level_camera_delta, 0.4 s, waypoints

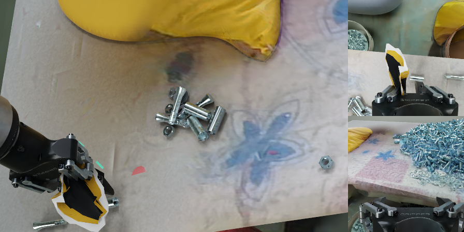R 106 600 183, -19 58 79, 98 3 21, 103. L -531 674 363, 2 100 -1, -100 2 -3, 20. Camera 710, -47 74 48, 84 54 0

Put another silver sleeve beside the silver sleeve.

L616495561500446501496
